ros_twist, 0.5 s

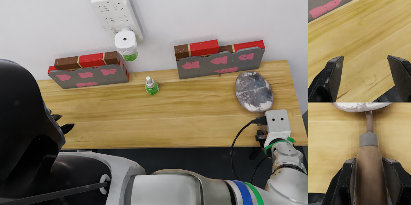R 235 -355 15, 65 8 -75, 12 -99 -1, 30. L 216 252 94, 66 -34 -67, -46 -89 0, 55. Camera -17 -189 717, 43 22 -88, 11 -97 -20

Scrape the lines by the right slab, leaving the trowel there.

right_twist: {linear: {x: -0.001, y: 0.000, z: -0.001}, angular: {x: -0.01, y: 0.00, z: 0.00}}
right_gripper: {position: 0.056}
left_twist: {linear: {x: 0.000, y: 0.000, z: 0.000}, angular: {x: 0.00, y: 0.00, z: 0.00}}
left_gripper: {position: 0.056}
